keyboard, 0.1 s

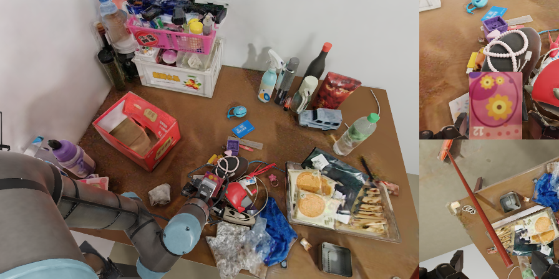R 388 375 -105, 28 88 38, -80 -1 61, 88. L -4 772 254, 19 79 58, 88 12 -45, 81. Camera 809, 0 86 52, 100 0 0

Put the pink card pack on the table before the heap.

-
